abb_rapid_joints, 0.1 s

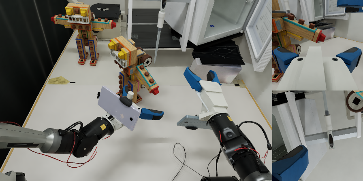R joints -1 36 -14 -31 -15 0, 331 -264 270, 99 6 -10, -4 98 19, 75. L joints -62 92 -31 -25 -47 154, 299 -90 169, 71 -69 -10, -70 -72 0, 0. Camera -136 -16 705, 66 -5 -75, -3 -100 5
T_ROB_R: MoveAbsJ [-1.0,36.3,-14.5,-31.3,-14.8,-0.3], vmax, fine, tool0;
T_ROB_R: g_MoveTo 75.3;
T_ROB_L: MoveAbsJ [-61.9,91.6,-30.6,-25.3,-47.2,154.1], vmax, fine, tool0;
T_ROB_L: g_MoveTo 0.0;

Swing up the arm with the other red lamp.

T_ROB_R: g_MoveTo 75.9;
T_ROB_L: MoveAbsJ [-52.0,92.8,-33.5,-5.2,-38.1,143.2], vmax, fine, tool0;
